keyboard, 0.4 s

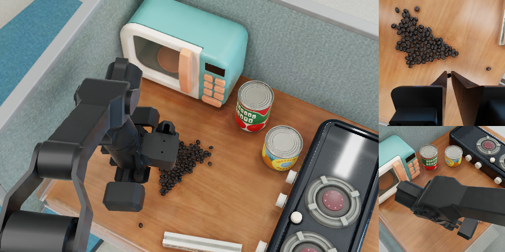R -81 818 385, 20 98 -2, -13 0 -99, 6. Camera 853, 0 86 51, 100 0 0

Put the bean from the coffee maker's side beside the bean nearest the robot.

> a6 f6 s51 x6
